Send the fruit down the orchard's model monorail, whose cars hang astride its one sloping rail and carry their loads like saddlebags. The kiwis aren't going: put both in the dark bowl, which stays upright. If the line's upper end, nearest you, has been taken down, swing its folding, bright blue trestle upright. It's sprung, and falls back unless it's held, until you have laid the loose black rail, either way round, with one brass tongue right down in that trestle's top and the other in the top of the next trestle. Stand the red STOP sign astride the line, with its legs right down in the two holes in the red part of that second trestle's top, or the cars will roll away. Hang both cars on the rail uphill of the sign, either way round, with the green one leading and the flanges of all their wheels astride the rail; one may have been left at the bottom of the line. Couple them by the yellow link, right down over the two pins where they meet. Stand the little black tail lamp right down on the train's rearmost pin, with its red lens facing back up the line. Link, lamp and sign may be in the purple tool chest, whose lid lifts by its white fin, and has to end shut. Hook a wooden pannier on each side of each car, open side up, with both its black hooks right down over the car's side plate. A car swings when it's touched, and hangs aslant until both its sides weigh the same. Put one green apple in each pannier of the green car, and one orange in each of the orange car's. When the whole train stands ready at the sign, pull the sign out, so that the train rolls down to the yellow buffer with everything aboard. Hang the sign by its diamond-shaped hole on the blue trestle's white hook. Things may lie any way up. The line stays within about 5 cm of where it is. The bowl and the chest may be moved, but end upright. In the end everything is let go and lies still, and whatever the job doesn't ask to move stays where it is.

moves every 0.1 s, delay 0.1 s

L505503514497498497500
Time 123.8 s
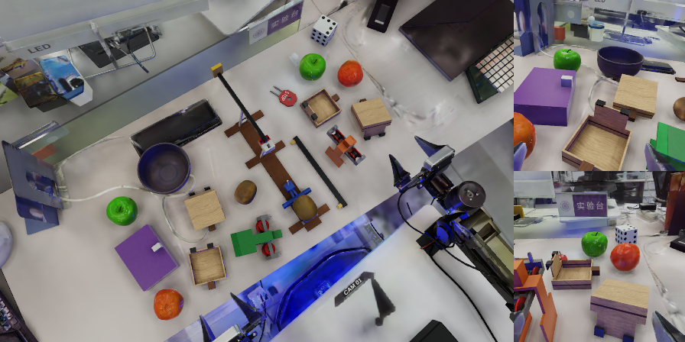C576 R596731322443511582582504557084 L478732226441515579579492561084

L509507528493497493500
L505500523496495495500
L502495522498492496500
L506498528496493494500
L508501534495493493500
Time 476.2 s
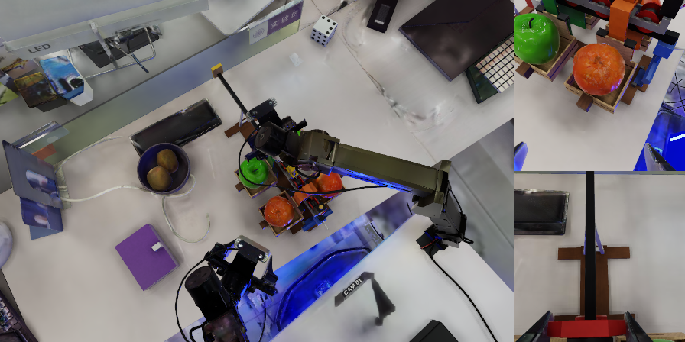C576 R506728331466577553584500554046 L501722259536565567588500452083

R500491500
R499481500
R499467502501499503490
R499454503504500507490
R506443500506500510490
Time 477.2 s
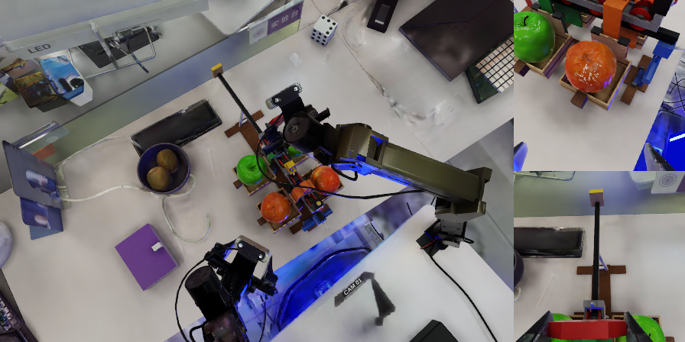C576 R513697326454568557582509556046 L501722259536565567588500452083

R522486470499501498490
R516491480
R517493480
R520495474499502501490
R522494467
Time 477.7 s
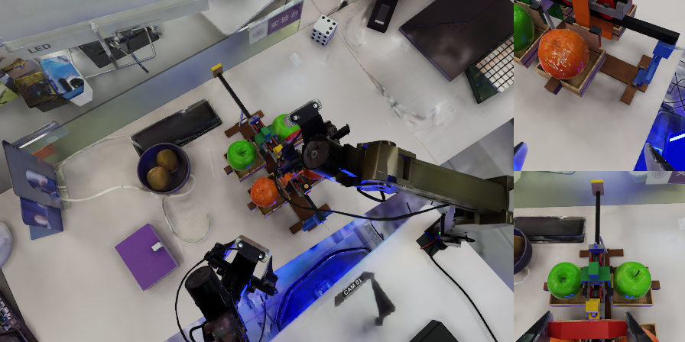C576 R521692313455570556582509556046 L501722259536565567588500452083

R516494478
R517497479499502500490
R520500474
R523499468498501500490
R517498479
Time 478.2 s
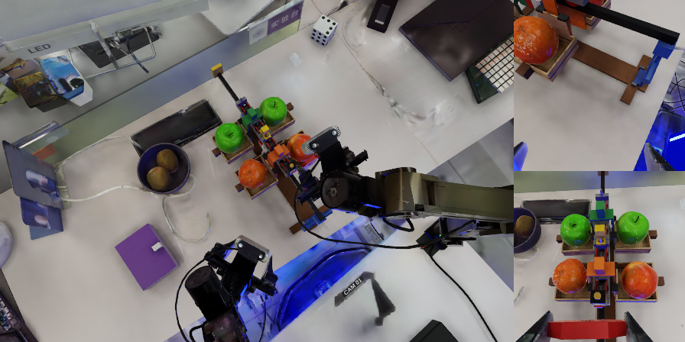C576 R529690299454571553582511556046 L501722259536565567588500452083

R517500480
R519503475499503500490
R522504469
R517502480499502500490
R516507482500502499490
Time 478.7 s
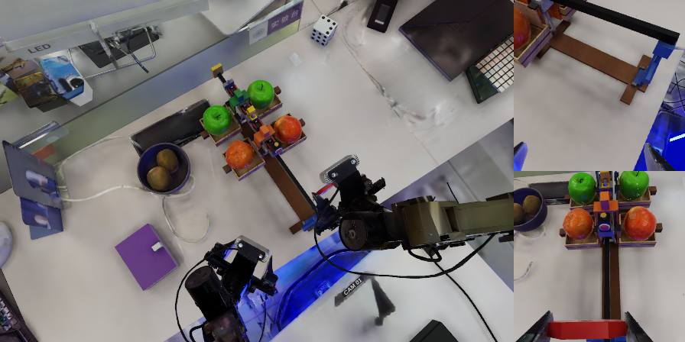C576 R536691285454573551582513556046 L501722259536565567588500452083

R518513478500502498490
R520516473500502498490
R515511483
R513515488500502498490
R513523487501502497490
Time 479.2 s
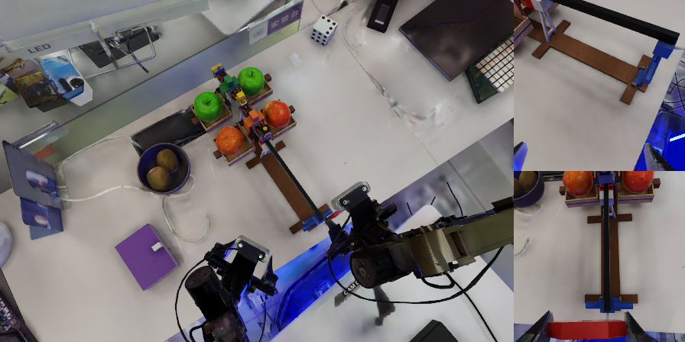C576 R543697274456575549582512555046 L501722259536565567588500452083

R514529482500501496490
R509520488
R506521493500502499490
R506528494501502498490
R506535492501501496490
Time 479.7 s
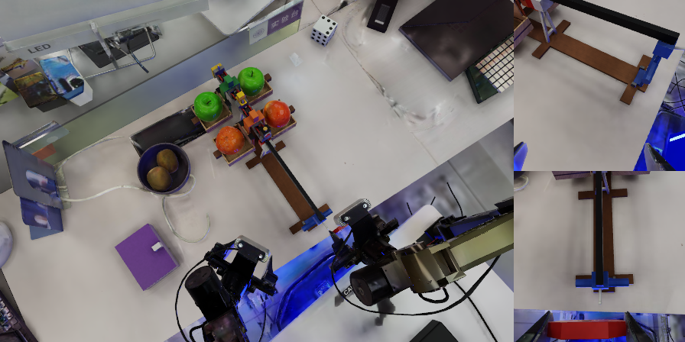C576 R548710268461578549584507554046 L501722259536565567588500452083

R504524494
R503524494500500498490
R503526495500500497490
R503527495500500497490
R503522496500501497490
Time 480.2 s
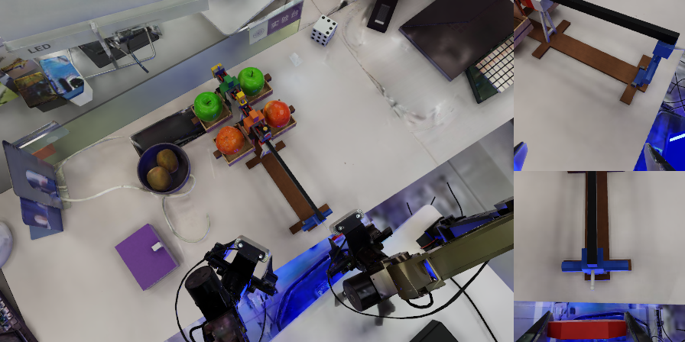C576 R550723265466580549584503554046 L501722259536565567588500452083

R502517496
R500513501
R499511504
R498509505501500499490
R498507505
